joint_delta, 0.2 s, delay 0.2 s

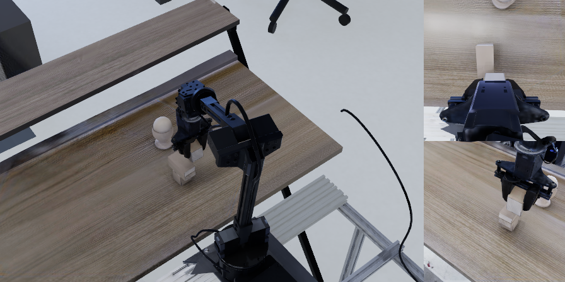R joints -15 -8 32 2 65 -18, 235 -61 113, 0 0 -100, 2 -100 0, 30. Camera -451 414 1032, 54 -41 -73, -61 -79 0

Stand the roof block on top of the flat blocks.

R549545490497467541493
